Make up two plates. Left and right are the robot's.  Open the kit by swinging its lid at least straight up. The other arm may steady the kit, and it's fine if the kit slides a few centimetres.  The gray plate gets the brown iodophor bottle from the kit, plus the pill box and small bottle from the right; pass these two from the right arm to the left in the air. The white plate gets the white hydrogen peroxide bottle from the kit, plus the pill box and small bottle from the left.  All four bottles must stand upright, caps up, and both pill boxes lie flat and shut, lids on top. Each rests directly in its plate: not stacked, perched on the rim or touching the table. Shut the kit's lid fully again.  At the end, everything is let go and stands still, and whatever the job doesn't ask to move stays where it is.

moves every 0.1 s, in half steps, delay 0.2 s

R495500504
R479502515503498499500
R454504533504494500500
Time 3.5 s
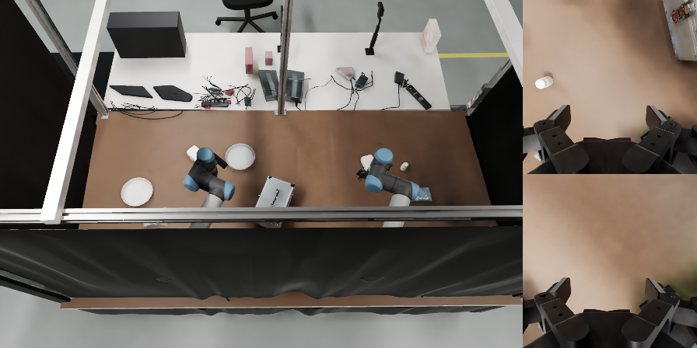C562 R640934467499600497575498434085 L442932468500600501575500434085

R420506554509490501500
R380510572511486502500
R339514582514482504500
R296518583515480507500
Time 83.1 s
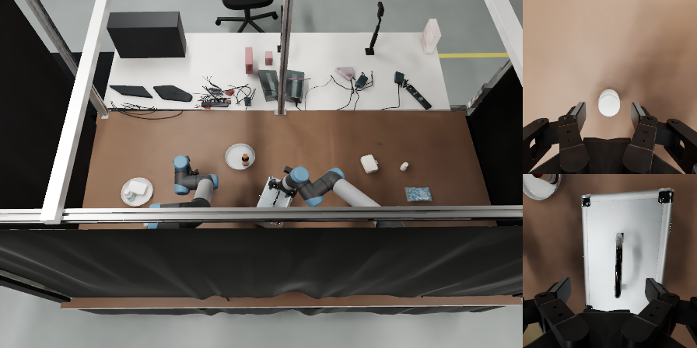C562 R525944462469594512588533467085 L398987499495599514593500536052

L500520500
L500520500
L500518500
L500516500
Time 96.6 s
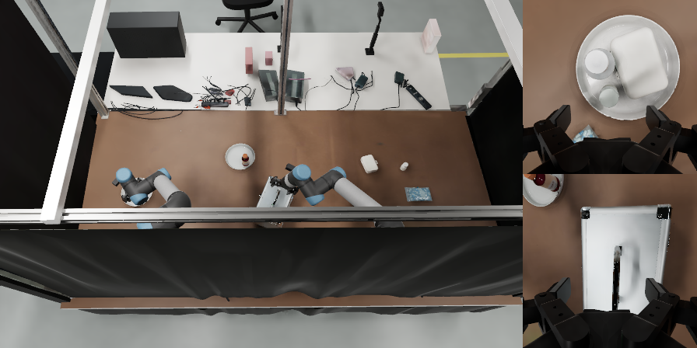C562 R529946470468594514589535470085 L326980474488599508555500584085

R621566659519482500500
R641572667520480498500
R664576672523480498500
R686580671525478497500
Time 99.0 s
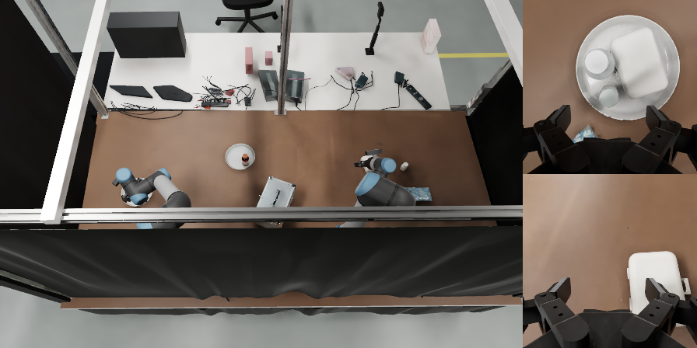C562 R658989530479582553596508526085 L326980474488599508555500584085

R574518480507496488500
R546512486504498493500
R527508491
R513504494
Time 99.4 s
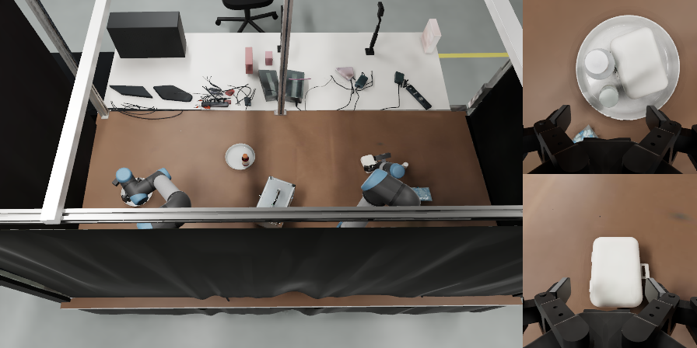C562 R669991527483581556596501528085 L326980474488599508555500584085

R505504496
hold
hold
hold
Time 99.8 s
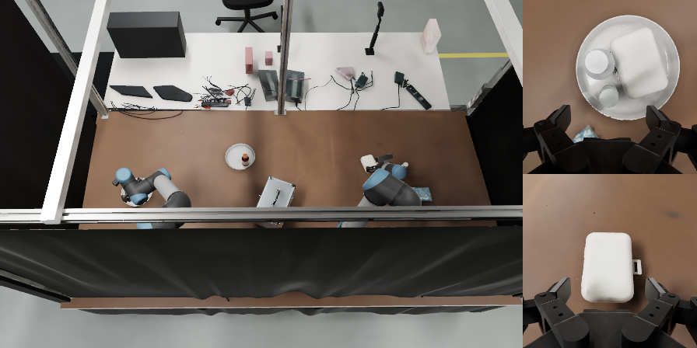C562 R671992526484581556596500528085 L326980474488599508555500584085

R499512497
R499520497
R499526497
R497530501
R498530503
R497528505
R498526508
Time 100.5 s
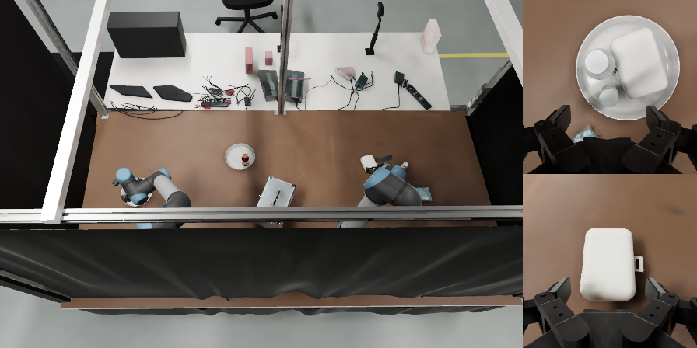C562 R671995526484581556596500528085 L326980474488599508555500584085

R496524507
R499516506
R498514508
R498512508
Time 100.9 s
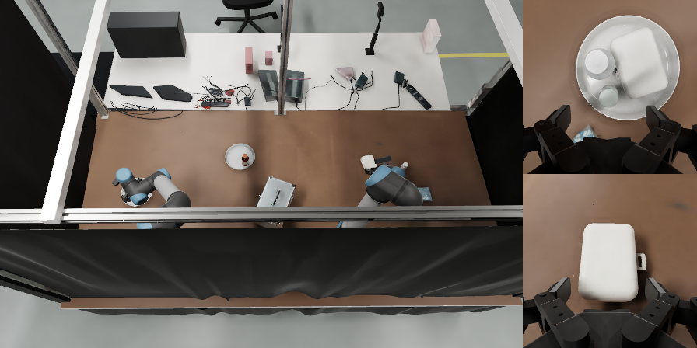C562 R671998527483581556596500528085 L326980474488599508555500584085

R499512509
R499512509
R499510509
R500510507
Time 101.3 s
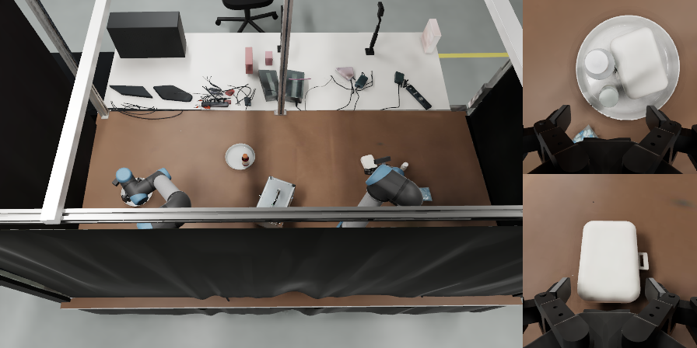C562 R670999527483581556596500528085 L326980474488599508555500584085

R500508507
R500508507
R499506506
R499506506
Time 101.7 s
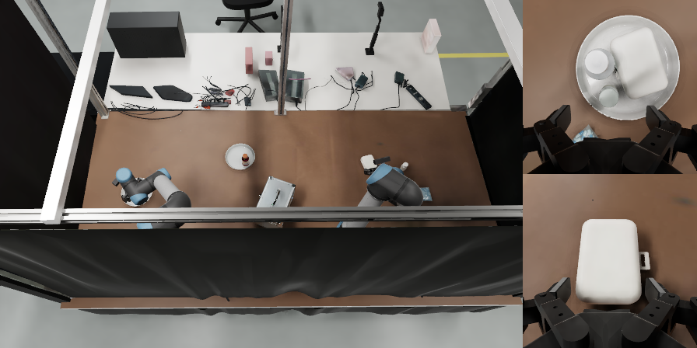C562 R670999528483581556596500528085 L326980474488599508555500584085

R499506506
R499504506
R500504507
R500504507
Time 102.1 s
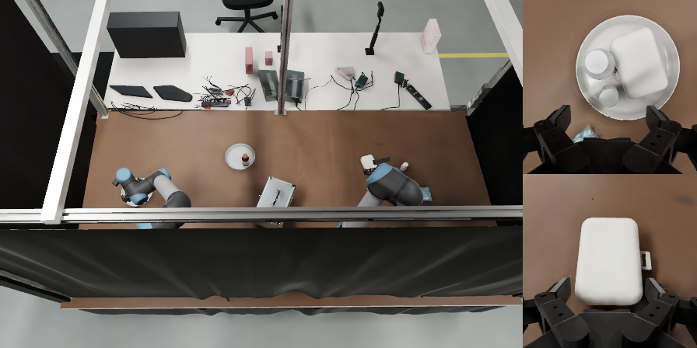C562 R670999528483581556596500528085 L326980474488599508555500584085

R500504507
R500506507
R500506507
R500506507
